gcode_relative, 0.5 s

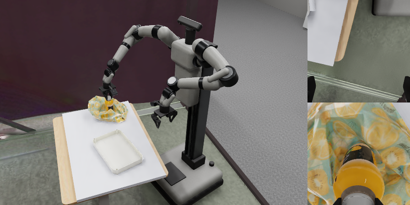R 422 -366 149, -1 1 -100, 100 1 -1, 32. L 346 179 243, -1 0 -100, -100 -1 1, 90. Base. Camera 1115 1168 1242, -48 -67 -56, -82 58 0

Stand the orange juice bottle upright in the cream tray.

T1 G91 G1 X-1.7 Y3.4 Z62.4 A0.3 B0.5 C0.7 S0.0
T2 G91 G1 X0.0 Y0.0 Z0.0 A0.0 B0.0 C0.0 S89.4
